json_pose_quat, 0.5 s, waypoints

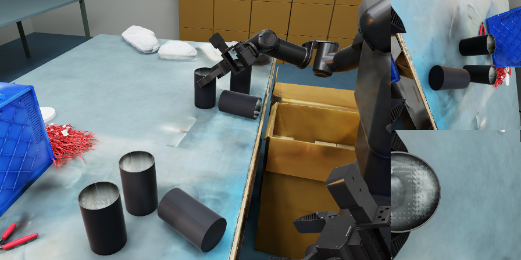R 614 -378 103, 75 -17 -64, -22 -98 1, 94. L 259 446 176, 75 -30 -59, -37 -93 0, 94. Camera 294 863 663, 23 -82 -53, -96 -27 -1
{"right": {"position": [0.614, -0.378, 0.103], "rotation": [0.051, 0.901, -0.098, 0.420], "gripper": 0.094}, "left": {"position": [0.259, 0.446, 0.176], "rotation": [0.084, 0.875, -0.167, 0.446], "gripper": 0.094}}

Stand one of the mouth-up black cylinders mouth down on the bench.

{"right": {"position": [0.619, -0.374, 0.101], "rotation": [0.042, 0.900, -0.097, 0.423], "gripper": 0.075}}
